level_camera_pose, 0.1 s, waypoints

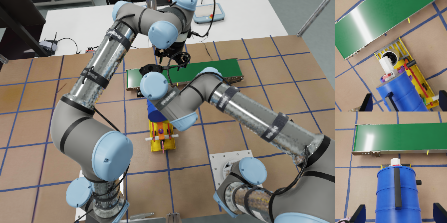R -71 666 400, -5 89 44, 99 0 12, 88. L -4 628 526, -16 99 2, 91 15 -38, 87. Camera 1019, -2 91 42, 100 2 0
R482667350495589544599500512088 L499657382484599502591515462087

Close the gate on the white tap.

done
